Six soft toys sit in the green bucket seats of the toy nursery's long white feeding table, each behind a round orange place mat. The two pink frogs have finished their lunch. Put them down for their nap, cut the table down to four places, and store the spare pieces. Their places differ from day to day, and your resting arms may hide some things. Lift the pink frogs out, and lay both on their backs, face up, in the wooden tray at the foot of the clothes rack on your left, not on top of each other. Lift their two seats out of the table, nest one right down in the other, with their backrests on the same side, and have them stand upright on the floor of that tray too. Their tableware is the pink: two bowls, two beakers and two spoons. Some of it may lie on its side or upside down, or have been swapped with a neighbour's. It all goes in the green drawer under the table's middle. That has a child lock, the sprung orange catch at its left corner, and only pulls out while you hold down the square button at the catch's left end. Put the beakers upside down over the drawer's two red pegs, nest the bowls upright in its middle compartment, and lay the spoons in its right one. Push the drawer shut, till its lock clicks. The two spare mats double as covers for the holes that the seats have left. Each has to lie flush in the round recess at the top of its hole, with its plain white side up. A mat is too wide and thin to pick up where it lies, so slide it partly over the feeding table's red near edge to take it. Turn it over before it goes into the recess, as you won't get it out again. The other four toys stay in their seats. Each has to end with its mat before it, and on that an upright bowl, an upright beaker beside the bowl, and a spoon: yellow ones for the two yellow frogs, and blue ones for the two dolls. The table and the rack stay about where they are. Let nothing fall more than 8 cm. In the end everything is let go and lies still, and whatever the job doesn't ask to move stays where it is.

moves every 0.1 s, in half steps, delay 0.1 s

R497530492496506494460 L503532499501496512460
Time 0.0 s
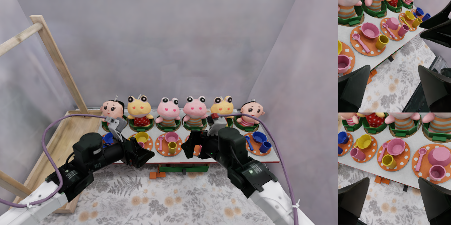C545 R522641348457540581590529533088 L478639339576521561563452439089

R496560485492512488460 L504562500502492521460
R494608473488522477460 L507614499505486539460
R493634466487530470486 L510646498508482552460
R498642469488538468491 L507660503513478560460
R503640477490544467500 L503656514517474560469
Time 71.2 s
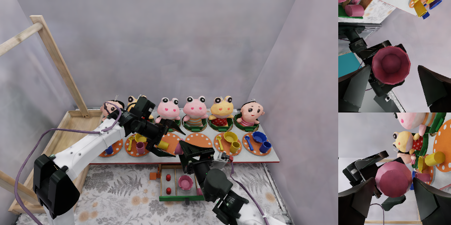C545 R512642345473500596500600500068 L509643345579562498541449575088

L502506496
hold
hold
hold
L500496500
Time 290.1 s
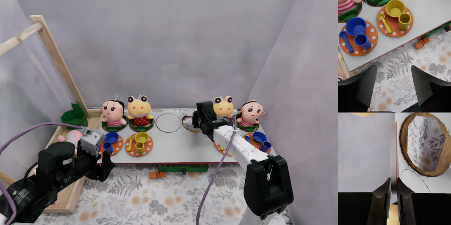C545 R534658401512558580492581442008 L443644330539550577590499456063

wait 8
R503508499
R504520500
R505530498
R508542497
R505542498
R505534504
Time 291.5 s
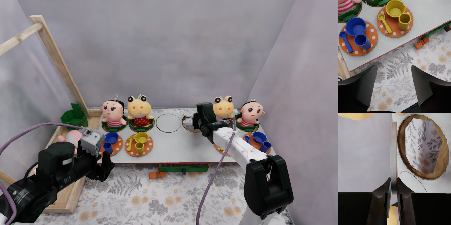C545 R535661401512558581492582443008 L443644330539550577590499456063

R500526504
R501524503
R499526497
R500528496
R500528496
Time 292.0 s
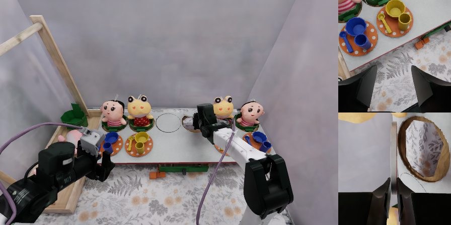C545 R535661402512556582491583444008 L443644330539550577590499456063

R500528496
R500524496
R499516497
R498506499
hold
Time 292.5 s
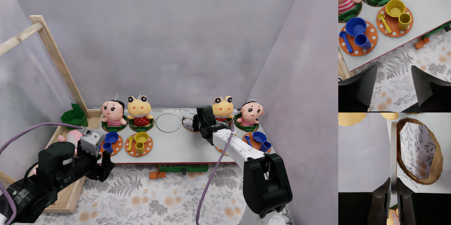C545 R535665401512558581491582443008 L443644330539550577590499456063

hold
R499510502500500500540
R500520504499500502540
R499530506499500502540
R501538507497500501516
R500536500497500501512
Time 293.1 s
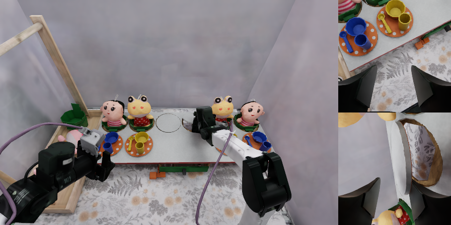C545 R535667402512557581491582443051 L443644330539550577590499456063

R500528496500500500506
R496514479
R493504466
R490492454
R492474448
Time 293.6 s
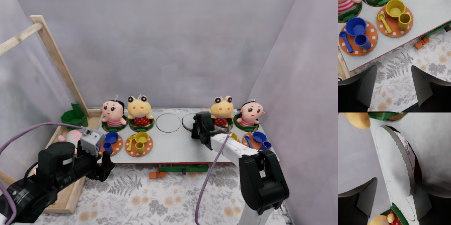C545 R536674400513559580491581442060 L443644330539550577590499456063

R487464435
R485456430
R492440424499496497500
R501426422497494492500
R526426420496486474500
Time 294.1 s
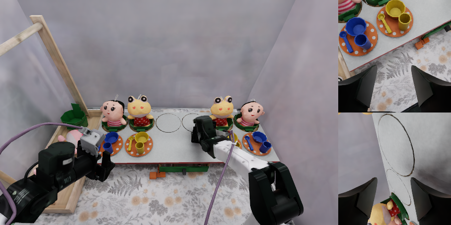C545 R534667390511556582492583444060 L443644330539550577590499456063

R545438417492476457500
R561454411489466441500
R571468407485460430500
R569480412484460432500
R555488419482458436500
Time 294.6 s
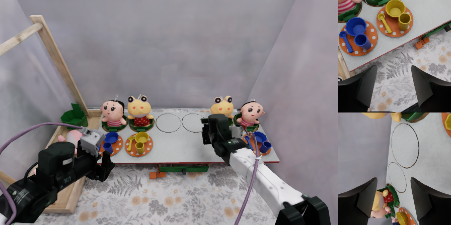C545 R543652378514551585519583447060 L443644330539550577590499456063

R544498425482458442500
R542502429481460444500
R550500421481456439500
R556492413483452434500
R555494415484452436500
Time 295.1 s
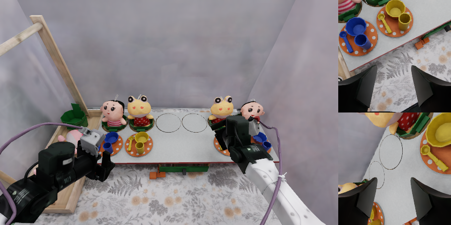C545 R555646367514550585555568451060 L443644330539550577590499456063

R548498421485454439500
R538506427483456444500
R535514430482456446500
R543514423483454440500
R552512416484450436500
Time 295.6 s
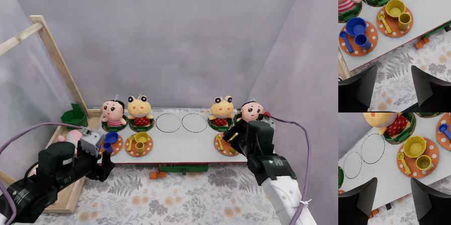C545 R566642356514548586583542463060 L443644330539550577590499456063

R550512417484448436500
R543514423485448439500
R523520438485452450500
R511524450485456459500
R497520468487466475500
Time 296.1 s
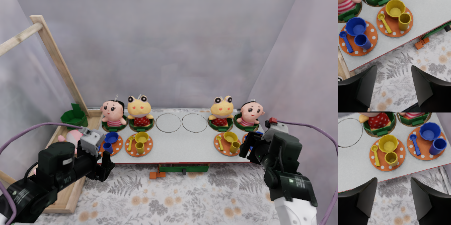C545 R579642343514547587597508479060 L443644330539550577590499456063

R487518479490474487500
R481514488493482497500
R482512490494488499500
R485512489495490502500
R485510489495492502500
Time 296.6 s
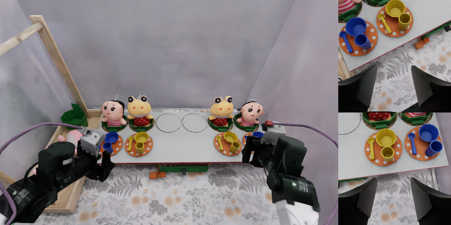C545 R580643341511549587599499489060 L443644330539550577590499456063

R487510490497494503500
R492506494
R495504498
hold
hold
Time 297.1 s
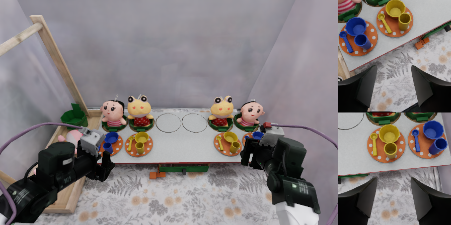C545 R578644340507551586600499492060 L443644330539550577590499456063

hold
hold
hold
hold
hold
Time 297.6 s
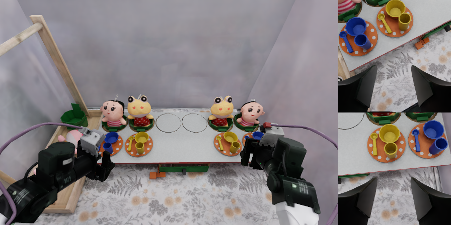C545 R578644340507551586600499492060 L443644330539550577590499456063

hold
hold
hold
hold
hold
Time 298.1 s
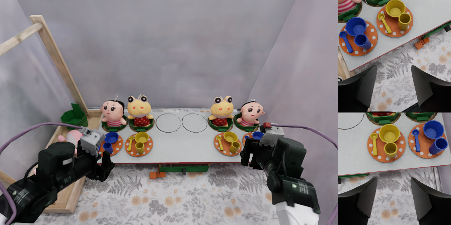C545 R578644340507551586600499492060 L443644330539550577590499456063

hold
hold
hold
hold
hold
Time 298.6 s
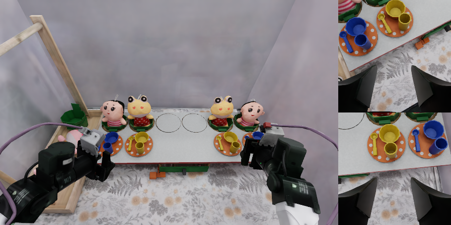C545 R578644340507551586600499492060 L443644330539550577590499456063

done
